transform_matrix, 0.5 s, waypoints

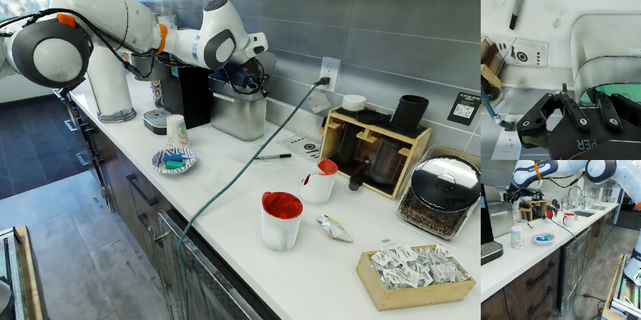R 901 110 193, 56 6 -82, -12 99 -1, 43. Camera 247 -599 512, 53 66 -54, 78 -62 1
matrix: -0.818 -0.123 0.563 0.901 -0.106 0.992 0.064 0.110 -0.566 -0.007 -0.824 0.193; gripper: 0.043

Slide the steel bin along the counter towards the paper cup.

matrix: -0.801 -0.131 0.583 0.906 -0.108 0.991 0.075 0.110 -0.588 -0.003 -0.809 0.196; gripper: 0.000
